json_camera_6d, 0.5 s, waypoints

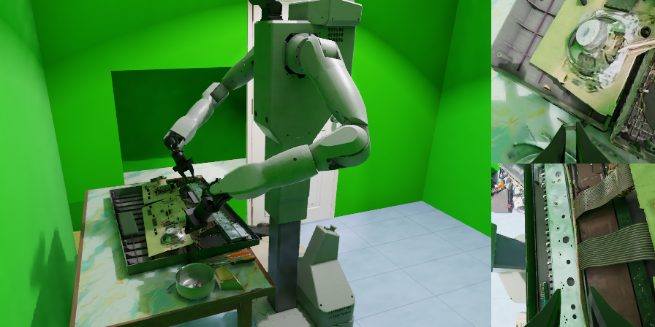R -253 81 1704, 48 85 -23, -88 47 -13, 24. L -201 234 1273, -55 67 49, 63 -5 77, 9. Base. Camera 791, 0 -94 -34
{"right": {"position": [-0.253, 0.081, 1.704], "rotation": [0.004, -0.262, -0.965, -0.875, 0.466, -0.130], "gripper": 0.024}, "left": {"position": [-0.201, 0.234, 1.273], "rotation": [-0.548, -0.737, 0.396, 0.630, -0.052, 0.775], "gripper": 0.009}, "base": [0.000, 0.000, 0.000]}

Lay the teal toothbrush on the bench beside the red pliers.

{"right": {"position": [-0.200, 0.091, 1.805], "rotation": [0.345, -0.130, -0.930, -0.902, 0.230, -0.367], "gripper": 0.024}, "left": {"position": [-0.156, 0.320, 1.174], "rotation": [-0.653, -0.417, 0.632, 0.734, -0.141, 0.664], "gripper": 0.005}, "base": [0.000, 0.000, 0.000]}
